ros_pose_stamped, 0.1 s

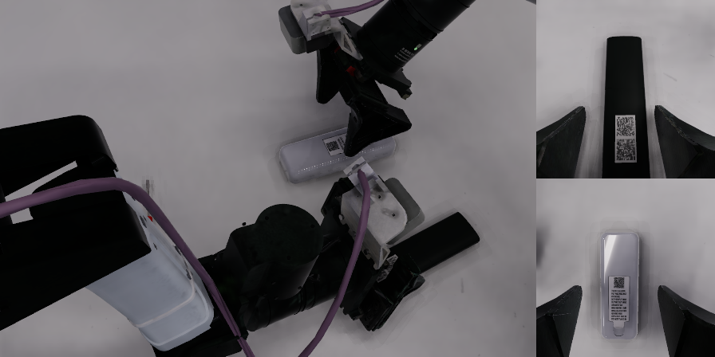R 348 -76 70, -24 66 -71, 95 32 -3, 75. L 202 -130 29, 45 -86 -25, -88 -47 0, 66. Camera -124 7 696, 53 -1 -85, -2 -100 0
right_pose: {position: {x: 0.3484, y: -0.0759, z: 0.0698}, orientation: {x: -0.544, y: -0.749, z: -0.211, w: 0.314}}
right_gripper: {position: 0.0755}
left_pose: {position: {x: 0.2022, y: -0.1302, z: 0.0287}, orientation: {x: 0.678, y: -0.408, z: 0.523, w: 0.316}}
left_gripper: {position: 0.0656}

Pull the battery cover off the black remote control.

right_pose: {position: {x: 0.3484, y: -0.0758, z: 0.0698}, orientation: {x: -0.545, y: -0.748, z: -0.211, w: 0.315}}
right_gripper: {position: 0.0756}
left_pose: {position: {x: 0.2021, y: -0.1264, z: 0.0134}, orientation: {x: 0.687, y: -0.413, z: 0.514, w: 0.304}}
left_gripper: {position: 0.0662}
